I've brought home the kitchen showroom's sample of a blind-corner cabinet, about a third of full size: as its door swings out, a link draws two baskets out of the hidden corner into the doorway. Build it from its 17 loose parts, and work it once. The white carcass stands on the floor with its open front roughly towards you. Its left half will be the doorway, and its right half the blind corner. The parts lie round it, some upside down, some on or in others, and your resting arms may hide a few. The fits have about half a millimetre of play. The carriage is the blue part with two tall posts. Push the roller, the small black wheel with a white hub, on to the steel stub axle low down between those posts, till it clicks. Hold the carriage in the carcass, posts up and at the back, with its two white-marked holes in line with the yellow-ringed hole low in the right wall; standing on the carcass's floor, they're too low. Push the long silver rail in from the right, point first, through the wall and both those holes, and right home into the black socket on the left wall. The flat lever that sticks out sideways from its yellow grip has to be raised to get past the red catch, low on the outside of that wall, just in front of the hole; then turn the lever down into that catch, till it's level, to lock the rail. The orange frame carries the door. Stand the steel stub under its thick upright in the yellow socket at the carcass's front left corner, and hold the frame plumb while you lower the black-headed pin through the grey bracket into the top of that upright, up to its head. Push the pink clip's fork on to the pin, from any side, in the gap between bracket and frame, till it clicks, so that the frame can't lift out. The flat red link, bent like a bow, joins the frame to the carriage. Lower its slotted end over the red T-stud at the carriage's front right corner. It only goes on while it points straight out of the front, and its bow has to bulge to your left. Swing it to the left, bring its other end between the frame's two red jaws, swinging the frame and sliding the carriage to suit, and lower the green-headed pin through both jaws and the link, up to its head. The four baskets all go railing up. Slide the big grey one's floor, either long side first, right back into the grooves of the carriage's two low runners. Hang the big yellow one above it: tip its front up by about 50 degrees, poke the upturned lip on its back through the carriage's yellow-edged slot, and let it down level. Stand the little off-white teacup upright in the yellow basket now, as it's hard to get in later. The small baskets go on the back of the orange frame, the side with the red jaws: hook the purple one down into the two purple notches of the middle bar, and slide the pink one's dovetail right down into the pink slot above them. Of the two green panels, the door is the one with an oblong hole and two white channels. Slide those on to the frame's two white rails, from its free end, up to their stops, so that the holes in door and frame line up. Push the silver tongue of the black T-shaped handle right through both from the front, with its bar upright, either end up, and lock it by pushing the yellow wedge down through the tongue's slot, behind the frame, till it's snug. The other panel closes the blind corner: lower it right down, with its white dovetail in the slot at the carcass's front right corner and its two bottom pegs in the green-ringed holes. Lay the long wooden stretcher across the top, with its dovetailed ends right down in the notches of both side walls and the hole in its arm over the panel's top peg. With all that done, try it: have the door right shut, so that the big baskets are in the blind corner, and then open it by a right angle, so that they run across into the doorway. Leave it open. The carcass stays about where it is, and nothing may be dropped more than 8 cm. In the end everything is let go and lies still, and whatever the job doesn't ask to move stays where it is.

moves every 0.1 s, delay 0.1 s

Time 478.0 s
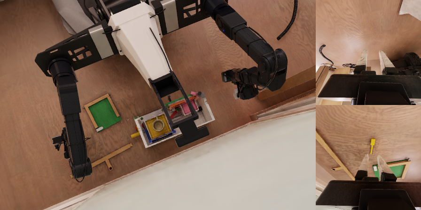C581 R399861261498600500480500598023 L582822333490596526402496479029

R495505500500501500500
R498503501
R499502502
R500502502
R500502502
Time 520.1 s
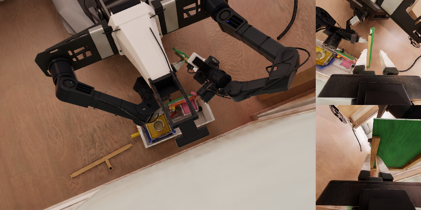C581 R531817349579491560525414454014 L539778335462574556561474575031

R509493501499501495490
R509493501499501495490
R507493502499500496490
R505493502500500497490
R503493501
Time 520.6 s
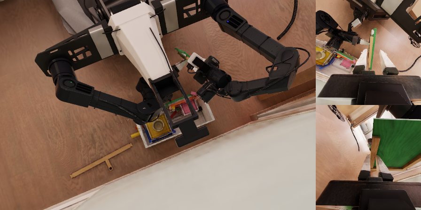C581 R534817349580489560520412456014 L539778335462574556561474575031

R502494502
R502494502
R502494501
R502493501
R501495501
R500497501
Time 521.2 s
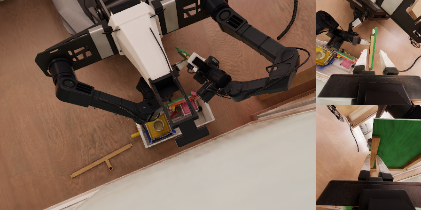C581 R534816350579487560519412456014 L539778335462574556561474575031

hold
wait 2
L496506505
L493512509
L494513512
L495512511501501499500
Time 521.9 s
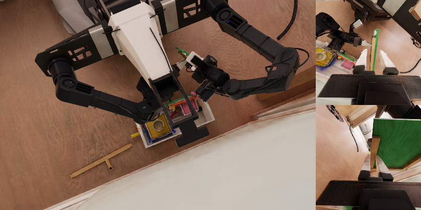C581 R535815350579487559518412456014 L537780336461574555561476575031

L496510509
L498507507
L499506506
L498506505
L498506505
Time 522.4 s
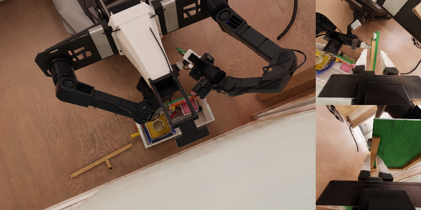C581 R534815350579487559519412456014 L535783339462574555562476575031

L498506505
L498506505
L499504504
L500503503
L501502501500500500476
